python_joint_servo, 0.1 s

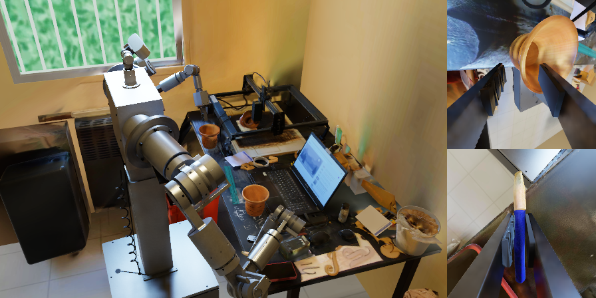R joints 106 -44 -99 -98 60 112 -99, 290 -439 19, -21 21 -95, 73 69 0, 11. L joints 67 44 -87 -101 -70 106 -36, 420 528 147, 0 -48 -88, 0 -88 48, 36. Camera -259 -1455 1356, 31 77 -56, 93 -37 0
right.servo_j([1.854, -0.768, -1.733, -1.711, 1.048, 1.958, -1.731])
right.gripper.move(0.011)
left.servo_j([1.178, 0.766, -1.522, -1.770, -1.220, 1.855, -0.636])
left.gripper.move(0.036)

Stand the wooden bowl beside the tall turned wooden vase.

right.gripper.move(0.000)
left.servo_j([1.175, 0.765, -1.517, -1.773, -1.226, 1.856, -0.641])
left.gripper.move(0.035)
